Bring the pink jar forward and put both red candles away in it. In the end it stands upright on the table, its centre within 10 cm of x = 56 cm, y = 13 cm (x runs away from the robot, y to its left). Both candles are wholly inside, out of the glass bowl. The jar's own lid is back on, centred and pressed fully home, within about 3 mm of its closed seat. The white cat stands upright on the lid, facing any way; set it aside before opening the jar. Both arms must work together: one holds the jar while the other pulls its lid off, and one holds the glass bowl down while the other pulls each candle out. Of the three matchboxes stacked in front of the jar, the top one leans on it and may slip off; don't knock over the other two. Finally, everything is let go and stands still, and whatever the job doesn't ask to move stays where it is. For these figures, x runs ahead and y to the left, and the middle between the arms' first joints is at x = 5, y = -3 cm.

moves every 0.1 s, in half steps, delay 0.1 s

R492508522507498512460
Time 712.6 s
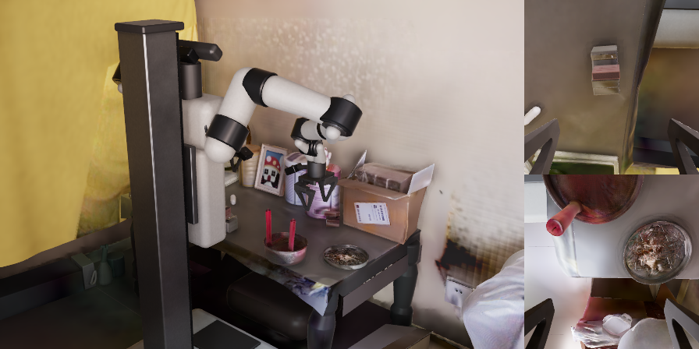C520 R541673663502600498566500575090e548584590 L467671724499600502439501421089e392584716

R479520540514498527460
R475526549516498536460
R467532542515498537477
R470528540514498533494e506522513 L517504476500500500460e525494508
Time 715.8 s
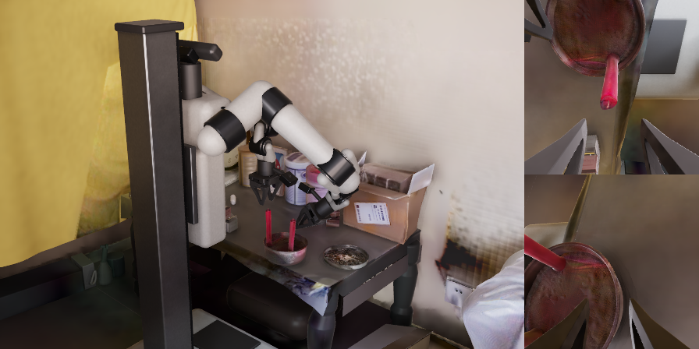C520 R528703689428567518549531581032e548620605 L503677679500600500437499422044e445604720

R487502500 L504496505
R489500499 L504498505
R489498499 L503498503
R489498499
R489498499 L503498503
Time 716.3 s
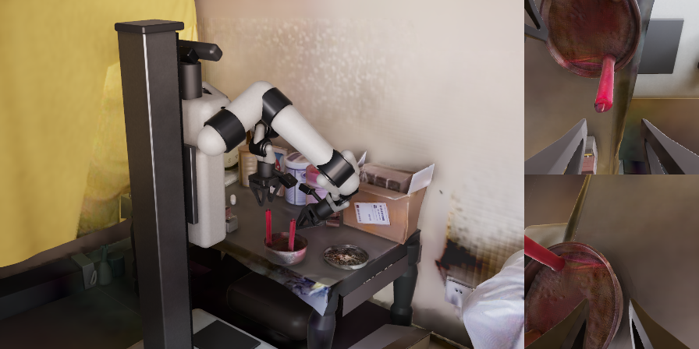C520 R528703689428567518549531581032e548621605 L503678679499600500437499422044e447601719

R490498500
R493498501
R496500501
hold
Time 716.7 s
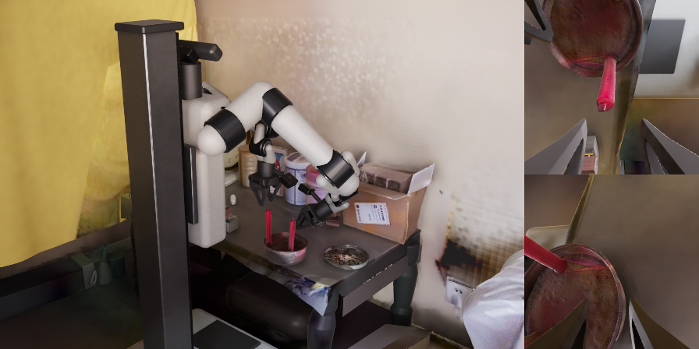C520 R527704689427566518548532581032e547621605 L503678679499600500437500422044e447601719

hold
hold
hold
R495512504 L506522501
R491522505 L510538502
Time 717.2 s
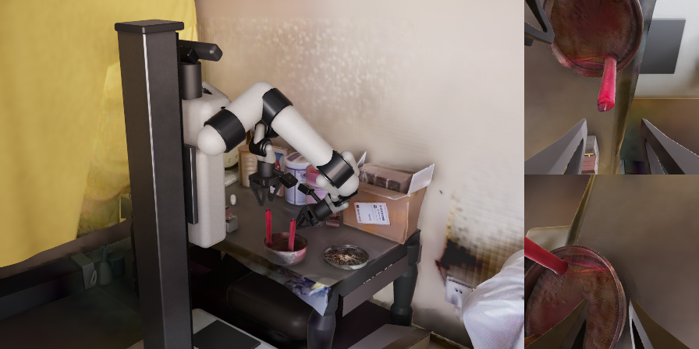C520 R527704689426565518548532582032e547622605 L503678680500600501437501422044e447601719

R489526506 L507544497e516488492
R494524502 L498540488e516482492
R500516503 L502520496
R501514502 L501514494
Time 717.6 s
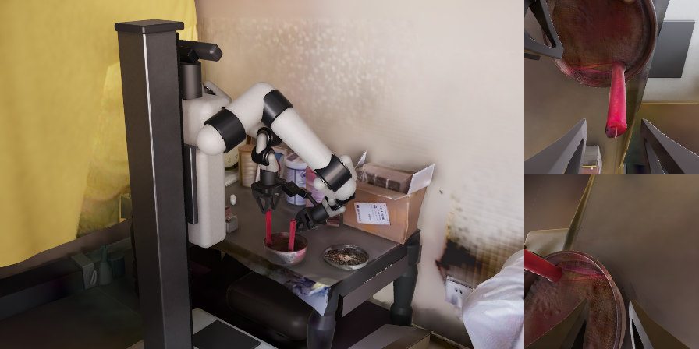C520 R524707690425564518547533582032e546625607 L505685680500600501437501422044e450600718

R503514500 L494520492
R502514499 L492524493e507490497
R503512497 L492522491e509486495
R504510499 L493512495
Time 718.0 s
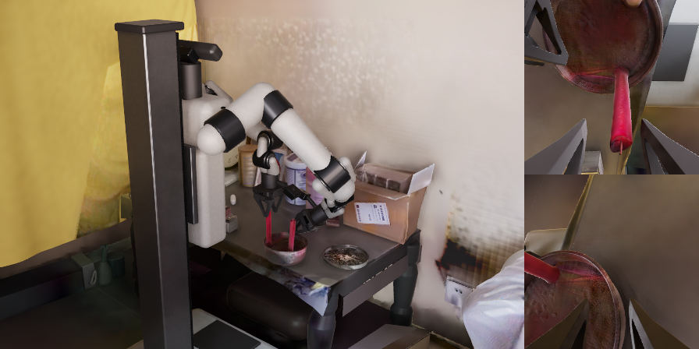C520 R523708690425564517547533582032e545626607 L506688680501600501437502422044e451600717

R504510499 L496510495
R504512499 L492514493
R504512499 L491516492
R504510499 L494514492
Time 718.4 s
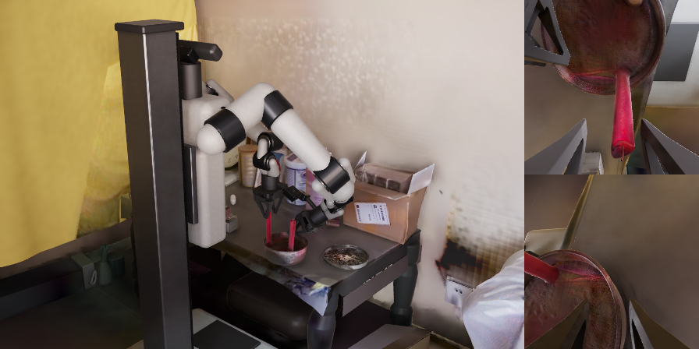C520 R523709690425564517547533582032e545626607 L506689681501600502437502422044e452599717

R506508501501500494468 L492512491496502501460
R506508501501500494468 L491508489496502501460e502496499
R504506499500500497483 L494506492498500501470
R497502497500498500495 L499504498500500500483
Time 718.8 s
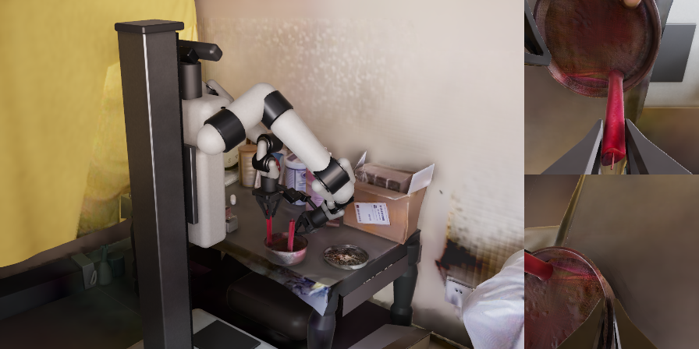C520 R524710691427565519549532581007e545626607 L506690680500600500437500422018e452599717

R496500498500498500495 L497504500500500500483
R497500500500498500495 L497504500500500500483
L497504500
hold
hold
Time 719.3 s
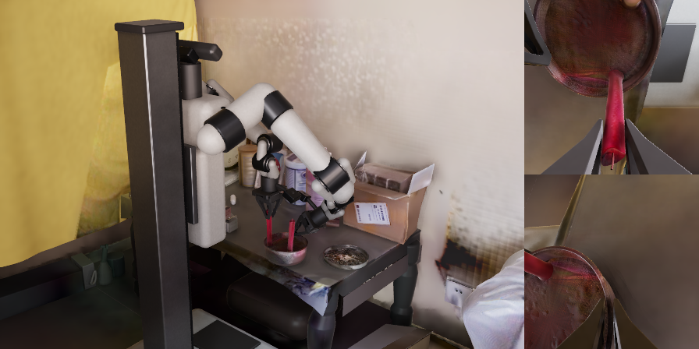C520 R524710691427565518548531582007e545627607 L506690680500600500437500422018e452598717

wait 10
L499494498
L499484498
L499464498
L500444500
R510502502 L507454502
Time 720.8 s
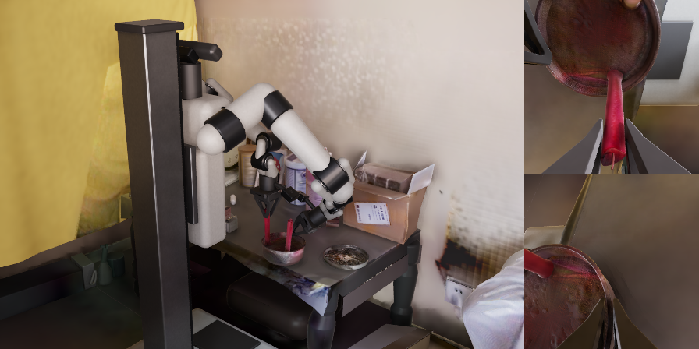C520 R522710690425564516546532583007e545627608 L504687679500600500437500422018e451597717

R513500503 L505480503e503474497
R511502501 L494498499e505486496
R508500501 L496498498
R507500499
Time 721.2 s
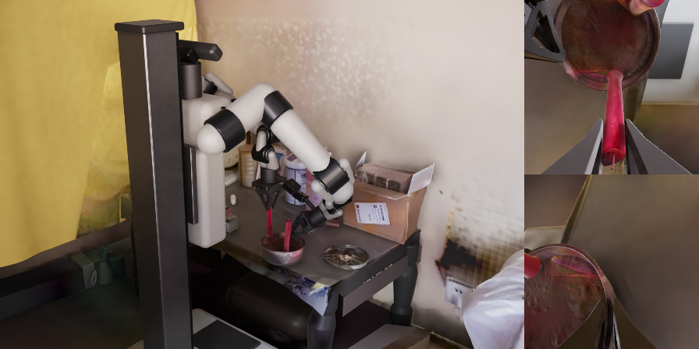C520 R522710691425564517546532583007e545627608 L506683680501600501437501422018e451593717

R506500501 L497500497
R504500502
hold
hold
